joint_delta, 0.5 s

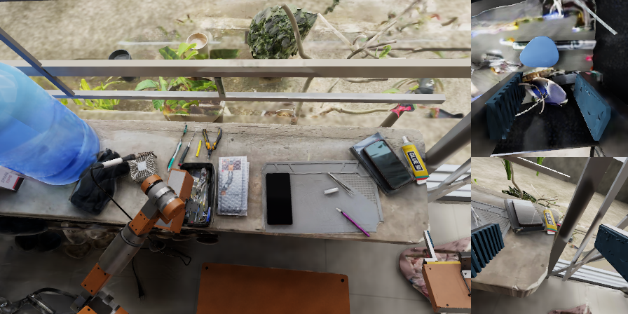R joints 70 -69 -83 -118 14 29 -8, 392 -401 143, 94 -1 -35, 10 -96 27, 88. L joints -107 -84 127 -101 -16 111 57, 437 281 24, 0 1 -100, -99 14 0, 45. Camera 304 33 870, 34 12 -93, 8 -99 -10

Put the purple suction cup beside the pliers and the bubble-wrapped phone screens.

R498502500503500495501500 L502501500502501496501475
